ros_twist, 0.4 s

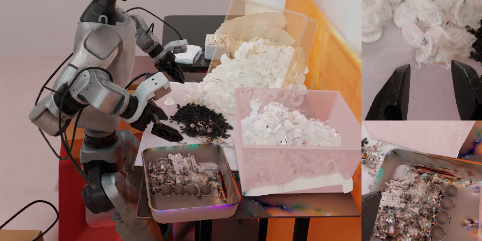R 160 -280 172, 74 33 -58, 37 -93 -6, 82. L 179 227 57, 66 -8 -75, -11 -99 1, 31. Camera 189 -1215 698, -1 88 -48, 100 1 0

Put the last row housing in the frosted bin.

right_twist: {linear: {x: 0.000, y: 0.000, z: 0.000}, angular: {x: 0.00, y: 0.00, z: 0.00}}
right_gripper: {position: 0.082}
left_twist: {linear: {x: -0.001, y: -0.001, z: -0.001}, angular: {x: -0.01, y: 0.00, z: 0.01}}
left_gripper: {position: 0.032}
